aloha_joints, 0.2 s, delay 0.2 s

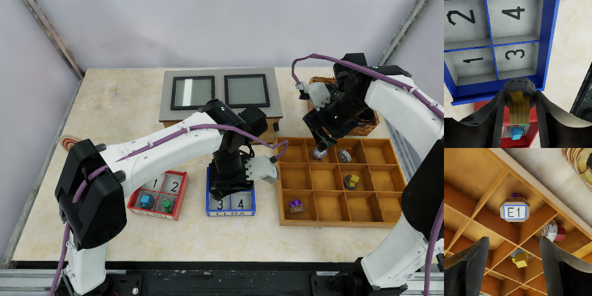R joints 4 105 87 -59 -7 -35, 368 -283 103, 19 14 -97, 62 -78 1, 55. L joints -49 119 101 -73 13 39, 227 12 90, -19 -14 -97, -98 -1 19, 34. Camera -5 -5 709, 50 2 -87, 0 -100 -2
[-0.858, 2.086, 1.768, -1.273, 0.230, 0.679, 0.39, 0.064, 1.838, 1.517, -1.034, -0.119, -0.610, 0.64]

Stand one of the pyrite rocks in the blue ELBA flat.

[-0.868, 2.097, 1.663, -1.131, 0.236, 0.658, 0.27, 0.060, 1.854, 1.456, -0.941, -0.137, -0.611, 0.63]
